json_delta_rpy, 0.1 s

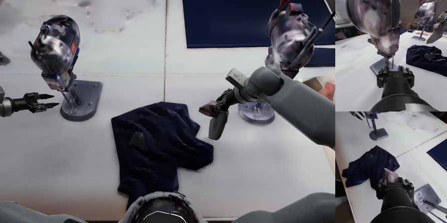R 499 -205 278, 27 34 -90, 84 -54 5, 45. L 581 489 191, 52 -63 -57, -78 -63 0, 49. Camera 5 0 1101, 49 -2 -87, -1 -100 2

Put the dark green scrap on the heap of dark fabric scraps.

{"right": {"position": {"x": 0.0, "y": 10.8, "z": 0.0}, "rotation": {"roll": -0.1, "pitch": 0.3, "yaw": 0.4}, "grip": 0.34}, "left": {"grip": 0.47}}
